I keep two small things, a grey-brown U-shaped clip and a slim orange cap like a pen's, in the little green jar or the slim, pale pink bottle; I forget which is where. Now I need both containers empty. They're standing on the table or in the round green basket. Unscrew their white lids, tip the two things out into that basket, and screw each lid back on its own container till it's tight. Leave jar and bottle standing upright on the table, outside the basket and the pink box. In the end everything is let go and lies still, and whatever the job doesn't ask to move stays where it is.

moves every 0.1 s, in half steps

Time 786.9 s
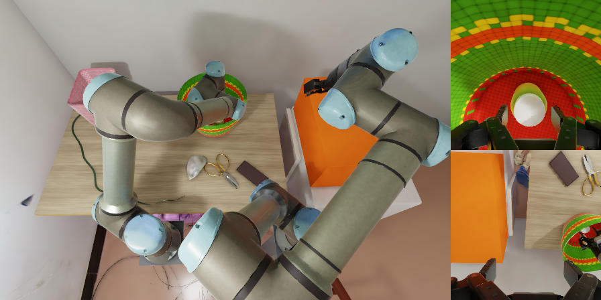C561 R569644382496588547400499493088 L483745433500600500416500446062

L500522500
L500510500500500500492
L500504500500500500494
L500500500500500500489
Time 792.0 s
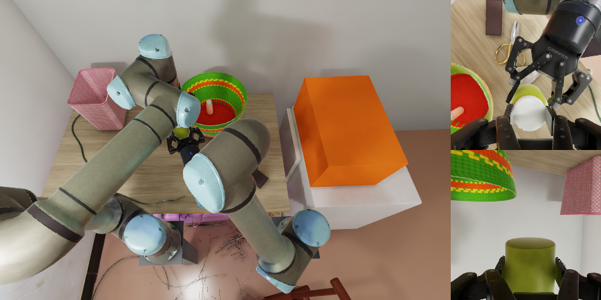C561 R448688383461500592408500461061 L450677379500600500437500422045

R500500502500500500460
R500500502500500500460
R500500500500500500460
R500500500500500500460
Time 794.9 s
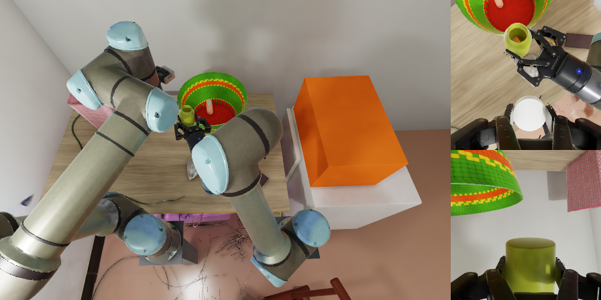C561 R454689399461505592409479463061 L442660365500600500580500440045

R555508650467504546490
R558508659466504548490
R557510657466506548490
R555518654462508551490
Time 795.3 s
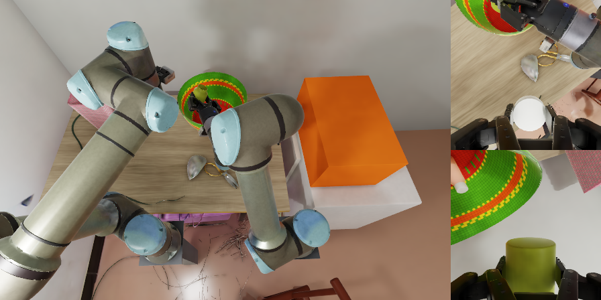C561 R464691428461514591420446474061 L442660365500600500580500440045

R555528654456510553490
R548560642443518566490
R541586627430526577490
R525620592420536584490
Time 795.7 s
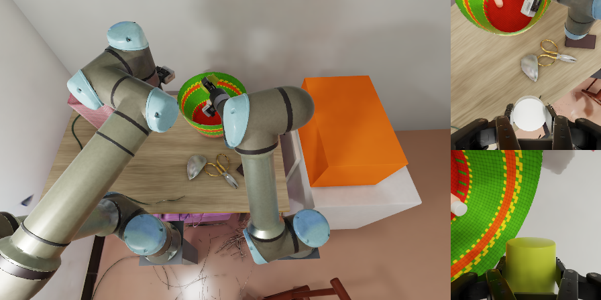C561 R473703453463532587450414510061 L442660365500600500580500440045

R515632567418542584490
R505626540422552584490
R504608532427558587490
R503564518441564592490
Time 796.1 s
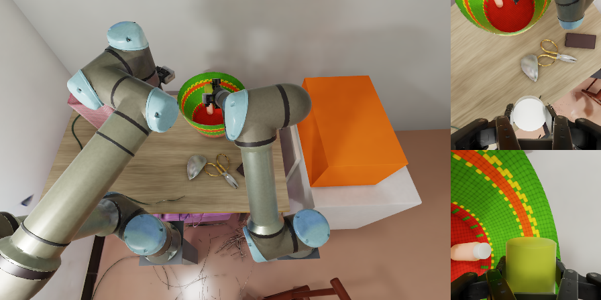C561 R475724461467553578510420559061 L442660365500600500580500440045

R499532510453566597490
R498504502461568599490
R498498502464568602490
R498466496480558607490
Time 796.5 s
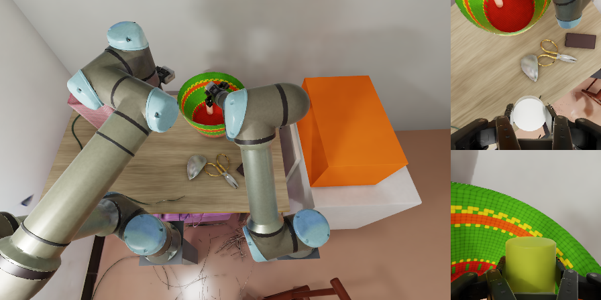C561 R475725461466552579575464555061 L442660365500600500580500440045

R499436490498552612490
R500386478526532612490
R500360472544522612490
R503378464559502539490
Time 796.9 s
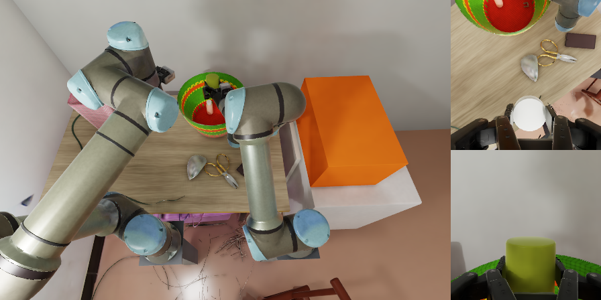C561 R475705458461511591591516537061 L442660365500600500580500440045

R503414464562498471490
R501456466559498404490
R500470470554500392490
R500486474547502381490
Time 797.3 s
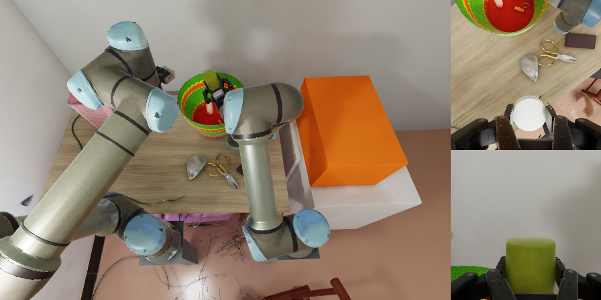C561 R476697452461498592583456534061 L442660365500600500580500440045

R500484474547502381490
R496484468549502383490
R495484462549500381490
R484482443549500383490
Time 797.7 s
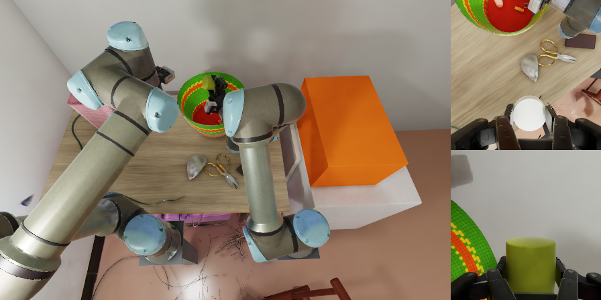C561 R476694446461500592528405511061 L442660365500600500580500440045

R473482426549500381490
R454482392549500383490
R445484374549500383490
R435482355546500391490
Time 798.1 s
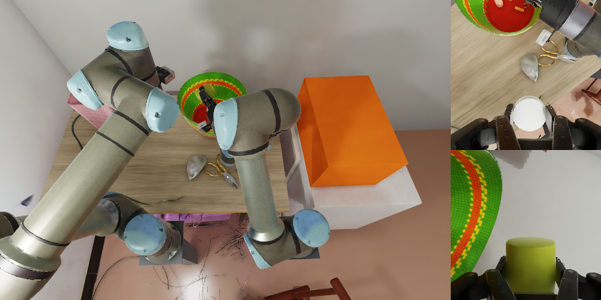C561 R468692427461501592455412482061 L442660365500600500580500440045

R431484350544498397490
R427484346541498403490
R429486346541498405490
R436486359538500415490
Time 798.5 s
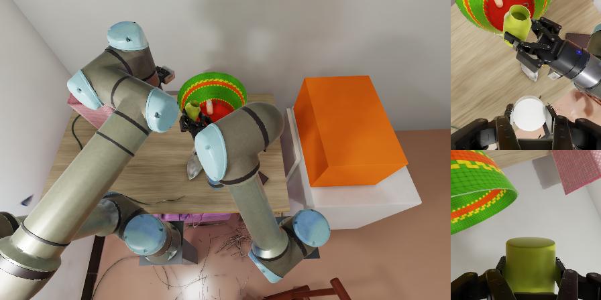C561 R455689400461501592415462464061 L442660365500600500580500440045

R441488373534500422490
R457490409524500444490
R469492435517498461490
R486494473507498482490
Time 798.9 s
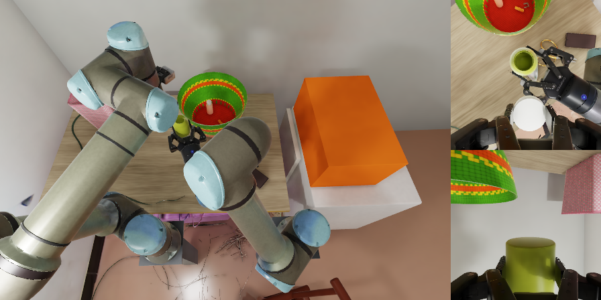C561 R448688384461501592408498461061 L442660365500600500580500440045

R493496487504500494490
hold
hold
hold
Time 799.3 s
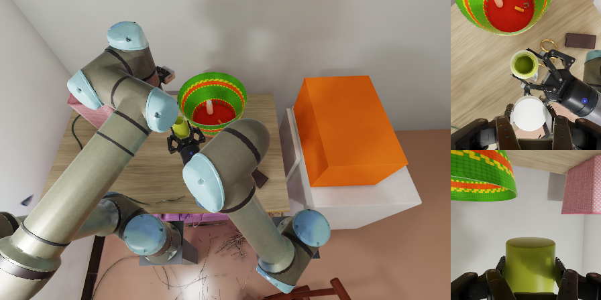C561 R448687383461500592408500461061 L442660365500600500580500440045

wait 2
L507506513
L514510527
L528520550
L537524565
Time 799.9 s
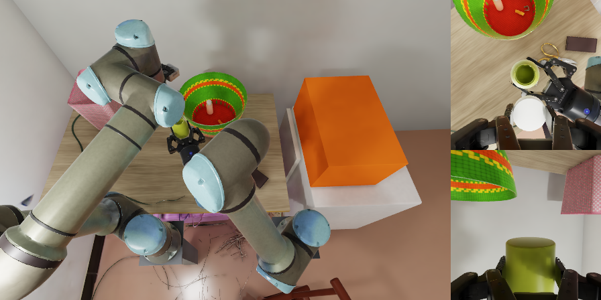C561 R448687383461500592408500461061 L445662371500600500580500440045

L537544565
L530556556
L516558531
L505550512
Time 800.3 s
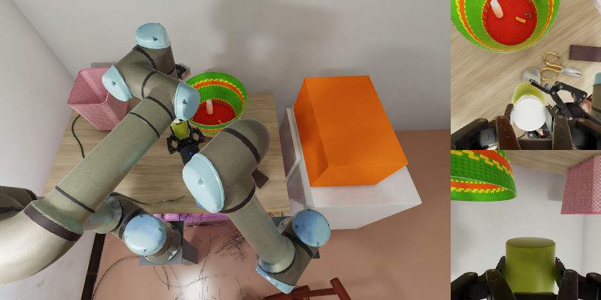C561 R448687383461500592408500461061 L450671380500600500580500440045

L500534500
L500526500
L500518500500508500490
L498518500500516500490
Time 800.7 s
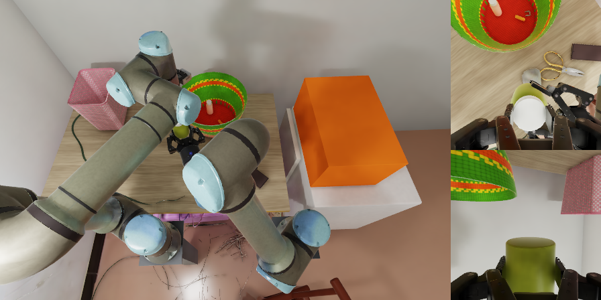C561 R448688383461500592408500461061 L450676380500600500579500438045

L500514500500540500490
L500512500500554500490
L500508498500574500490
L500506498500582500490
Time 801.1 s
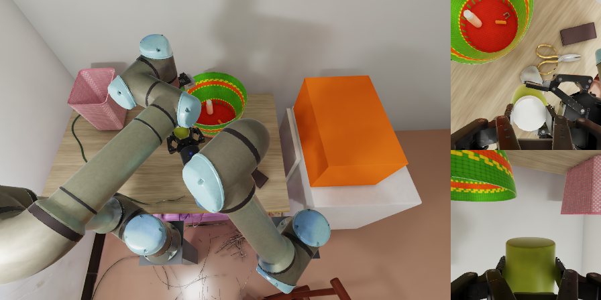C561 R448688383461500592408500461061 L450678380500600500552500414045

L500502498500594500490
L500502500500600500490
L500502498500604500490
L498502498500604500490
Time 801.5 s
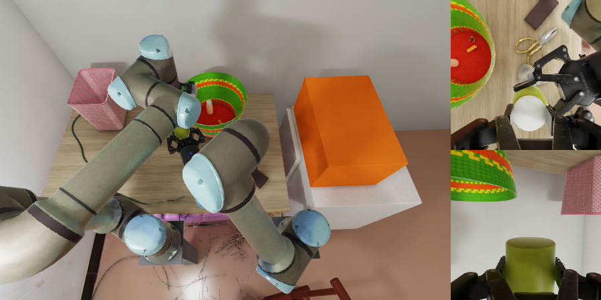C561 R448688383461500592408500461061 L450678380500600500491500400045

L498500498500596500490
L498500500500588500490
L500500500500568500490
L500500500500554500490
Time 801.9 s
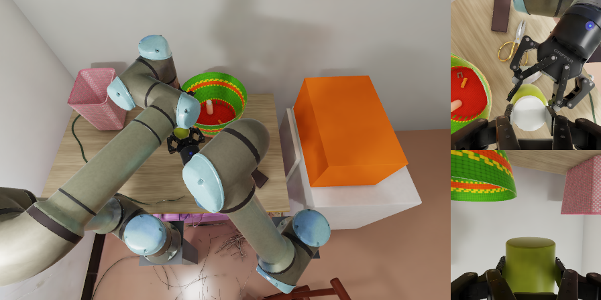C561 R448688383461500592408500461061 L450678380500600500442500418045

L500500500500500500490
L500500500500500500490
L500500500500494500490
L500500500500512500490
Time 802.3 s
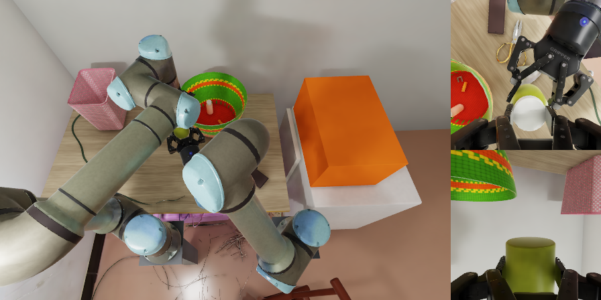C561 R448688383461500592408500461061 L450678380500600500440500420045

hold
hold
L500500500500512500490
L500500500500524500490
R500500500500500500514 L500500500500520500490
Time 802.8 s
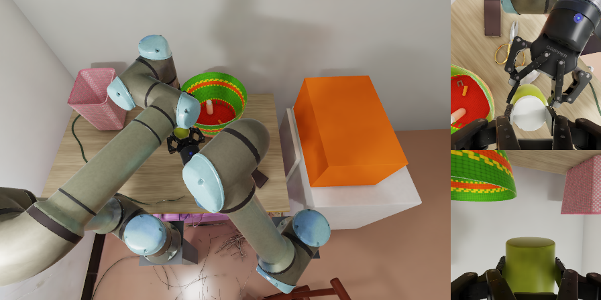C561 R448688383461500592408500461061 L450678380500600500433500425046

R500500500500500500513 L500500500500508500490
R510500479500500500509
R517500455
R532472426498500498493 L485496517500512500490
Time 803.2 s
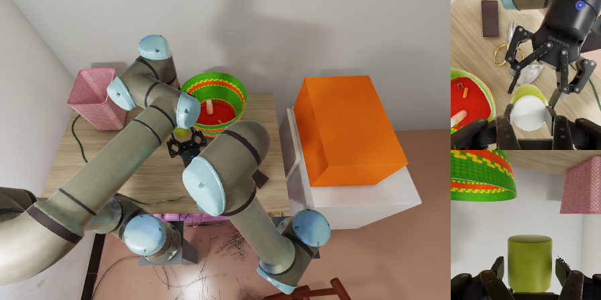C561 R450687378461500592408500461069 L450678380500600500432500427046

R536442416 L469492534500524500490
R534440480482502495494 L439488566500548500490
R524462552467504491500 L422486584500564500490
R521516618447508486494 L402502603500578500490
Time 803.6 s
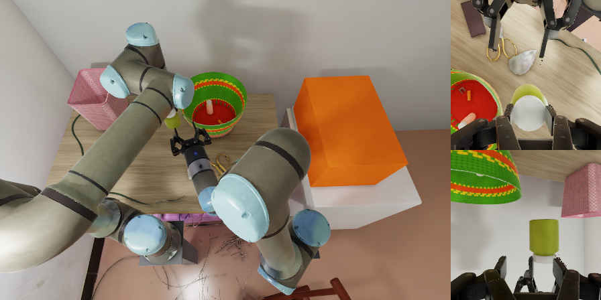C561 R455679377463514592407498462063 L439676392500600500413500452046

R523556626441508484500 L400520607500580500490
R524588634435510481494 L404560599500574500490
R524590630437508483500 L415586590500568500490
R525594628437510483494 L437620567500550500490
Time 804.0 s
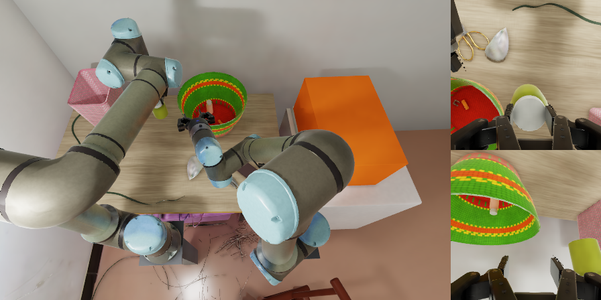C561 R459693401471553580405495469057 L422687409500600500400500495046

R525598626437508483500 L450634552498538500490
R525598624435510481495 L470648530498524500490
R525600624435508481500 L476652522500518500490
R523600624437510481500 L489656509500508500490
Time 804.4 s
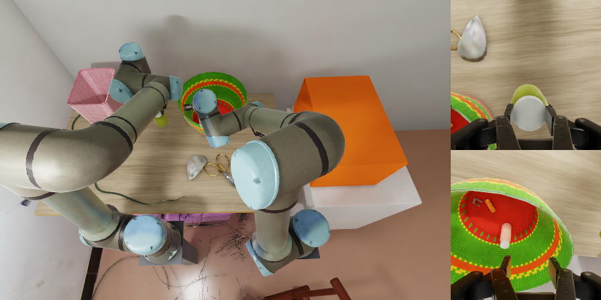C561 R463710424483583554403495477052 L417714416500600500401500511046

R523602622437508483500 L492656505
R523602622439508483500 L498648500
R525600622439508483500 L498642500
R522590608447508484500 L500606498
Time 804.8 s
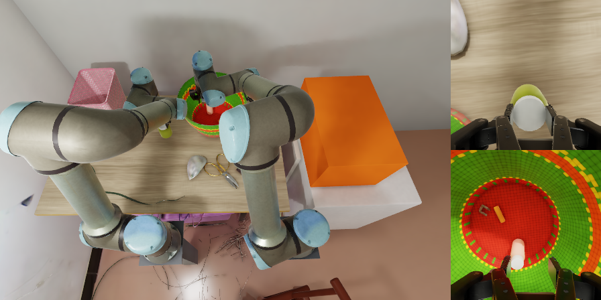C561 R467727446494598519401498483052 L416740416500600500401500512046

R521580594455506487500 L500578498
R513558563471504492500 L500540498
R511540543480502495500 L500526500
R505520516490502497500 L500510500
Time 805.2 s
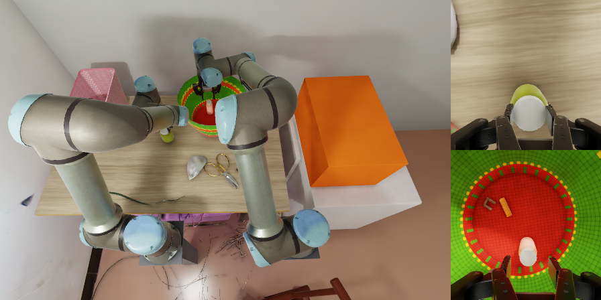C561 R470736457500600501401500486052 L416748416500600500401500512046

R503512508 L500506500
R502506500
R502506500
R502506498
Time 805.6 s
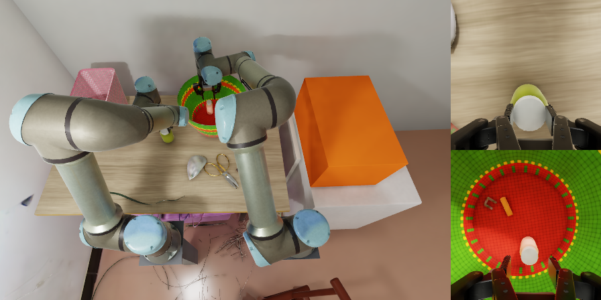C561 R470737458500600500401500486052 L416748416500600500401500512046

R502504500
R500502500
hold
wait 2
R498514498 L500500500500502500520
